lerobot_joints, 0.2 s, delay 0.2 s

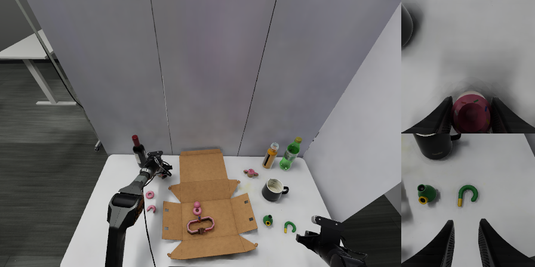R joints -12 40 -35 -1 51 1, 190 -357 215, 61 -12 -78, -24 -97 -3, 21. L joints -8 136 -106 11 42 -26, 555 271 33, 41 8 -91, 21 -98 1, 35. Camera -46 32 945, 71 2 -71, 3 -100 1
{"right_j1.pos": -11.9, "right_j2.pos": 40.3, "right_j3.pos": -34.8, "right_j4.pos": -1.0, "right_j5.pos": 51.3, "right_j6.pos": 1.2, "right_grip.pos": 21, "left_j1.pos": -7.9, "left_j2.pos": 135.7, "left_j3.pos": -106.3, "left_j4.pos": 11.5, "left_j5.pos": 41.6, "left_j6.pos": -26.2, "left_grip.pos": 35}

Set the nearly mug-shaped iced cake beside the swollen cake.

{"right_j1.pos": -11.9, "right_j2.pos": 40.3, "right_j3.pos": -34.8, "right_j4.pos": -1.0, "right_j5.pos": 51.3, "right_j6.pos": 1.2, "right_grip.pos": 21, "left_j1.pos": -11.9, "left_j2.pos": 128.8, "left_j3.pos": -106.3, "left_j4.pos": 8.4, "left_j5.pos": 44.4, "left_j6.pos": -19.1, "left_grip.pos": 29}
